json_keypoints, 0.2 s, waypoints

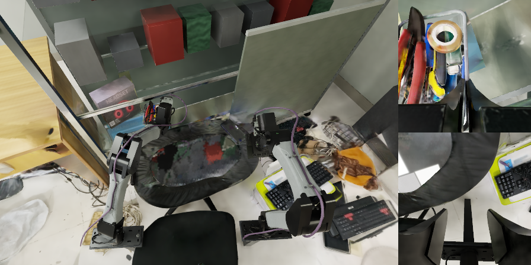R 274 -288 558, 40 2 -92, 5 -100 0, 56. L 596 142 435, 87 8 -49, -3 -98 -21, 3. Camera -150 -11 1383, 56 -4 -83, -5 -100 1
{"right": {"points": [225.7, -290.1, 668.0, 272.2, -249.8, 558.2, 275.8, -325.3, 558.0]}, "left": {"points": [492.1, 133.0, 494.4, 595.8, 131.2, 432.9, 596.5, 153.7, 437.7]}}

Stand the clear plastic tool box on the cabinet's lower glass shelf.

{"right": {"points": [225.6, -290.1, 667.8, 272.0, -250.1, 558.1, 275.6, -324.8, 557.9]}, "left": {"points": [487.2, 131.9, 471.0, 586.6, 127.7, 403.2, 588.1, 147.2, 407.1]}}
